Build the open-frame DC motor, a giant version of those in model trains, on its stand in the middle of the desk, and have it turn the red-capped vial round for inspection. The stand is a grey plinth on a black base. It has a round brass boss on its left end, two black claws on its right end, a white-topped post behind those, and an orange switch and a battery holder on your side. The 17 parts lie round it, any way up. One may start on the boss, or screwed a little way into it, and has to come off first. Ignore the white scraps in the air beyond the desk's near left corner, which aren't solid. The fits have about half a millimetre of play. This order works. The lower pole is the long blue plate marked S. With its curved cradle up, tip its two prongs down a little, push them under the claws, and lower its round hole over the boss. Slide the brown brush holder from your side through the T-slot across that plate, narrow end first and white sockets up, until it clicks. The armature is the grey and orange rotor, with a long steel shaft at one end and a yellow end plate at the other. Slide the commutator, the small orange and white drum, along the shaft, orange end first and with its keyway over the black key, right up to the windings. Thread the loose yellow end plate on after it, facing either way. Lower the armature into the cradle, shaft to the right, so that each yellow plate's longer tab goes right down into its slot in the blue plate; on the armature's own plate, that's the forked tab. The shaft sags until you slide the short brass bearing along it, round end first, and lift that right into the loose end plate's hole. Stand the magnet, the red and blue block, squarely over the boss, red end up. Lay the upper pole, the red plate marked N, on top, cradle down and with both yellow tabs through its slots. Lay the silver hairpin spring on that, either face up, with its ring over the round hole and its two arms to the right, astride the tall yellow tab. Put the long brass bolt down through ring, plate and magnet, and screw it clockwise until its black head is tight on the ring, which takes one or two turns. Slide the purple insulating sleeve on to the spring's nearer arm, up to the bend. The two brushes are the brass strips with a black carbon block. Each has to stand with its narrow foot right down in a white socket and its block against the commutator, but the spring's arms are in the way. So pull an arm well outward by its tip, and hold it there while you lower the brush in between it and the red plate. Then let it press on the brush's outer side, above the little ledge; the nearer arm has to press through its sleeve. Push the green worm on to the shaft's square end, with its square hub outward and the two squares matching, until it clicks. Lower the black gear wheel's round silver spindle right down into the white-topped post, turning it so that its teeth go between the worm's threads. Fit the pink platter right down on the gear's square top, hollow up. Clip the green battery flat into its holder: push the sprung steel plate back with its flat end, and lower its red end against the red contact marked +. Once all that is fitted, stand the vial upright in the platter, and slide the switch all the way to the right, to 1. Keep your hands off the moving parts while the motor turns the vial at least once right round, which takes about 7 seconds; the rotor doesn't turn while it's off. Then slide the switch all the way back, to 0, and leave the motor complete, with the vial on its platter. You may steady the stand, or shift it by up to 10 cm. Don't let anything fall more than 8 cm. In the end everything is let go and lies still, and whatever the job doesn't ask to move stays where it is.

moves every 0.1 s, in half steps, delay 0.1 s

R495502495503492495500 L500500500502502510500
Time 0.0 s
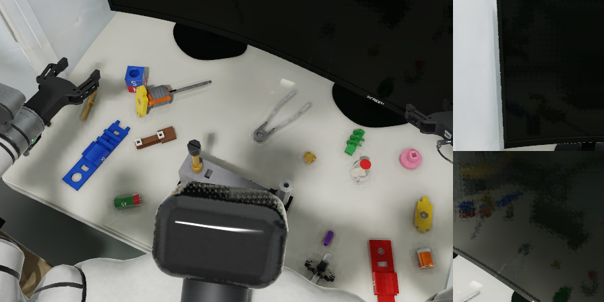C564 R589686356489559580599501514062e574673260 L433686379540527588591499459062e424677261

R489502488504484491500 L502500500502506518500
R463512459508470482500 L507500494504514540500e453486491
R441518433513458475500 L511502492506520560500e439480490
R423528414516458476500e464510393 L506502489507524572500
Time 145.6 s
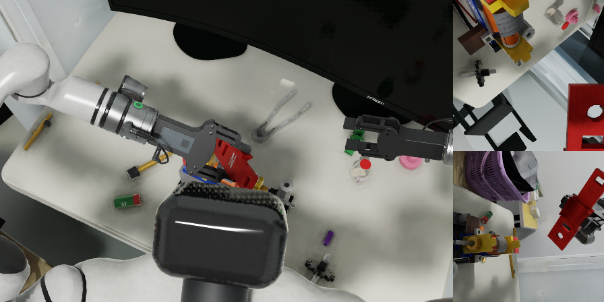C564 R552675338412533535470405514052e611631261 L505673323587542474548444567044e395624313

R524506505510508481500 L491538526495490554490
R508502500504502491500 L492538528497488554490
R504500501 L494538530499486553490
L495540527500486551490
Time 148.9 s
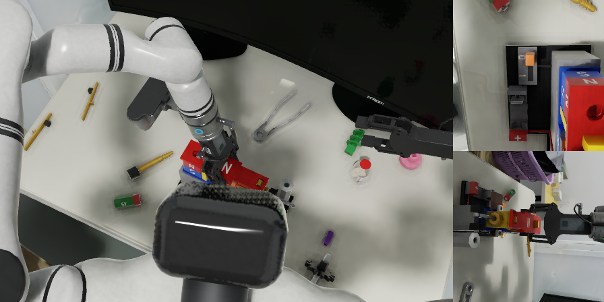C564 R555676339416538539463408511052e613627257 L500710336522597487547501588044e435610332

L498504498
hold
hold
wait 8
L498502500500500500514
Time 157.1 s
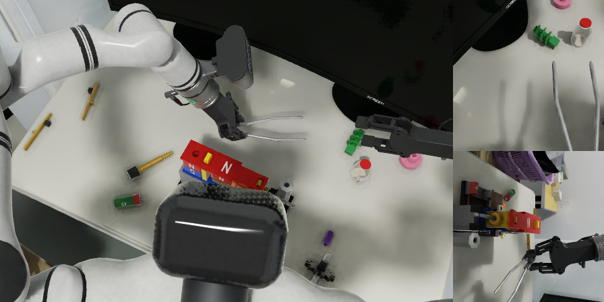C564 R555676339416538539463408511052e613627257 L504704353544590495490500400029e423620330

L432456439496560493490
L440466447498556490490
L458498464497530495490
L478518482497508496490
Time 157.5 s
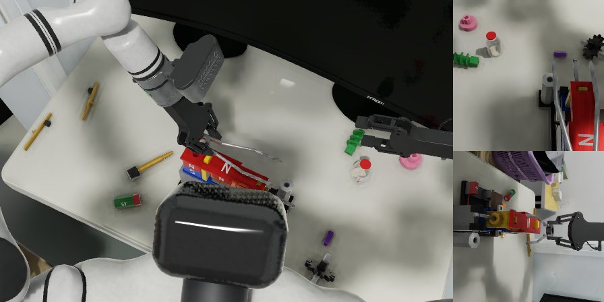C564 R555676339416538539463408511052e613627257 L492697342543587477454500411029e416620327

L490516492
L497508496
hold
hold
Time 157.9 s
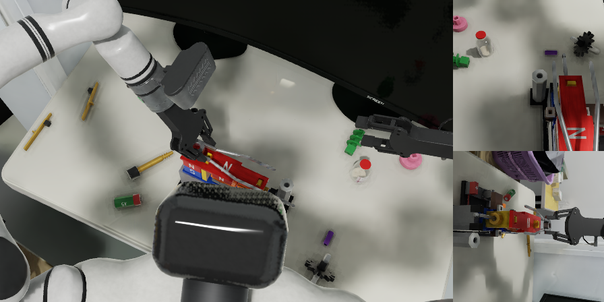C564 R555676339416538539463408511052e613627257 L491699341544587477453500412029e414622327

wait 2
L498508500
L496514501
L496514501
L498512500
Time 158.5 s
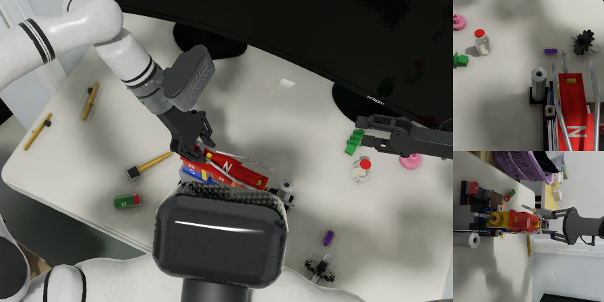C564 R555676339416538539463408511052e613627257 L491701341544587477453500412029e414623326

L500512500
L500512500
L500512500
L500512500
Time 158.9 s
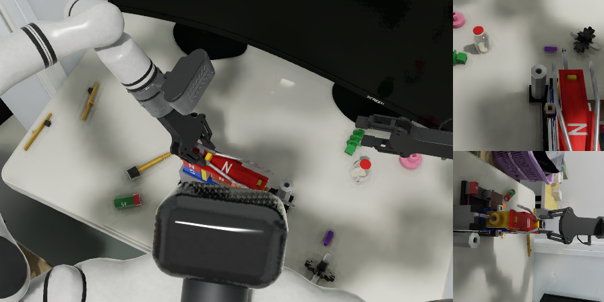C564 R555676339416538539463408511052e613627257 L491704341544587477453500412029e414624326

L500508500
hold
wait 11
L500502502498500500514
L500502502498500502507
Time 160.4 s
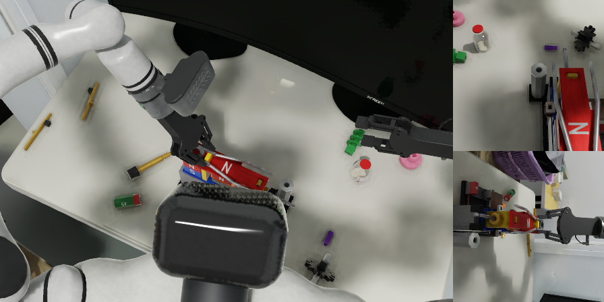C564 R555676339416538539463408511052e613627257 L491704341544586476453499412029e414625326

L498502500500500502505
hold
hold
hold
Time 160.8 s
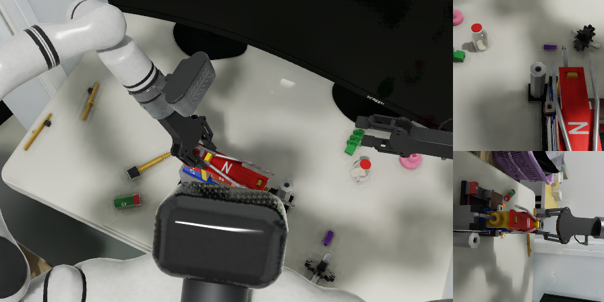C564 R555676339416538539463408511052e613627257 L491705341544587476453499412035e414624326

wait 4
L495486503
L487472507
L460472514502490500500
L432480518502480500500
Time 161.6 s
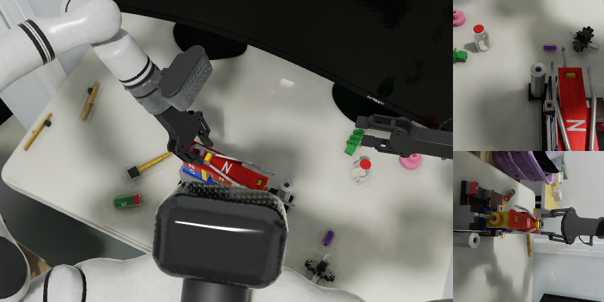C564 R555676339416538539463408511052e613627257 L488700342544587477455500411035e410623324

L415516516504460499500
L417544511506446499500
L411562504504444497500
L413564504503444493500
